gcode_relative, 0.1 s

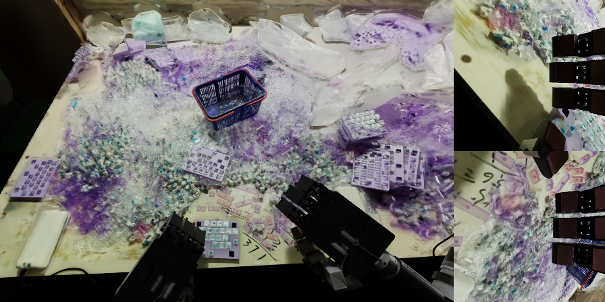R 327 -179 105, 1 85 -52, 99 5 11, 36, tips -22 92 161, -34 129 158, -38 149 133, -40 167 106. L 274 95 28, 19 -81 -56, -98 -15 -11, 31, tips -19 -100 155, -32 -131 149, -39 -149 123, -38 -168 97. Camera 215 1 619, 53 -3 -85, -3 -100 2

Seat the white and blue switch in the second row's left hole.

T1 G91 G1 X0.0 Y0.0 Z0.0 A0.0 B0.0 C0.0 S34.8
T2 G91 G1 X0.6 Y0.0 Z0.1 A0.0 B0.0 C0.0 S30.5
